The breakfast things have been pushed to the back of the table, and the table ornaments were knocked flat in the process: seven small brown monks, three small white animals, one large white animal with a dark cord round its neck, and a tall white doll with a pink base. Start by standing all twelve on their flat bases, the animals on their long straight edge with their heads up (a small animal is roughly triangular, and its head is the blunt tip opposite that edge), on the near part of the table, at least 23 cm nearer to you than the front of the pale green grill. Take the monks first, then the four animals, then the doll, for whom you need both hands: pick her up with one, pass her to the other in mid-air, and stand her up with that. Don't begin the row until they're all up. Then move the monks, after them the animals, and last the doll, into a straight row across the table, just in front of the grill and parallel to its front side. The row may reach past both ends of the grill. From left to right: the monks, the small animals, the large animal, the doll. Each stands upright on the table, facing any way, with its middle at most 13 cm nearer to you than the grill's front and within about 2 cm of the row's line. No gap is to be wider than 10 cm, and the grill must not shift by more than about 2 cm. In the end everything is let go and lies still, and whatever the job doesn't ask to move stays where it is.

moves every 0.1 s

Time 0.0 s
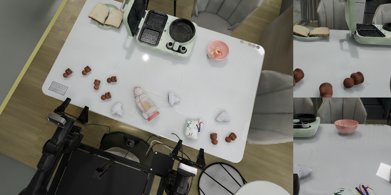C578 R554695237534510593594495466084 L419694286536509593593498464084

L502504502495501506478
L504508505489502511478
L509512509482504519490
L512508511480507523500
L517508514478511525500
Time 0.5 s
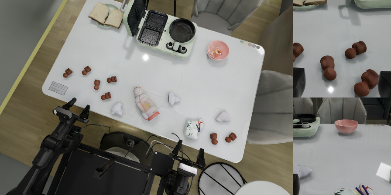C578 R554695237534510593594495466084 L421702287536534587591506460062

L519513516475514527500
L519515515477516524500
L518509512483516515500
L521511511482519513500
L528515513479524510500
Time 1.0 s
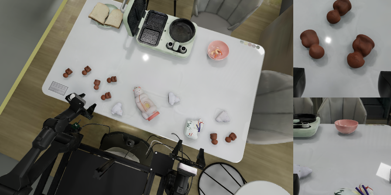C578 R554695237534510593594495466084 L428711293534573559573518435062

L533519514477528509500
L535518515480530503500
L536516514482530497500
L532512512486526493500
L530506511490522490500
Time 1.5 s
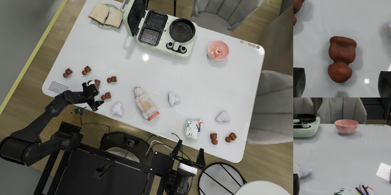C578 R554695237534510593594495466084 L437723301542588524543504410062

L523497504494514490500
L518490497496508491500
L515485492496504492500
L514484491496503492500
L514484492496502492500
